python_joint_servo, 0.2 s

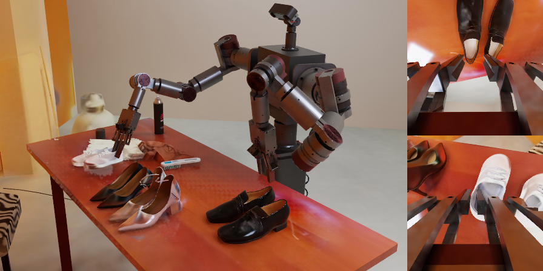R joints 158 -82 -80 -42 16 80 -24, 660 -186 82, 47 34 -82, 51 -86 -7, 11. L joints 14 31 -54 -91 -109 127 -67, 288 477 214, -24 -21 -95, 16 -97 18, 38. Camera 942 1676 840, -32 -88 -34, -94 34 0
right.servo_j([2.766, -1.426, -1.401, -0.735, 0.284, 1.394, -0.417])
right.gripper.move(0.011)
left.servo_j([0.245, 0.543, -0.945, -1.589, -1.904, 2.225, -1.162])
left.gripper.move(0.038)

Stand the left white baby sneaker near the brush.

right.servo_j([2.776, -1.451, -1.343, -0.765, 0.221, 1.425, -0.430])
right.gripper.move(0.000)
left.gripper.move(0.039)
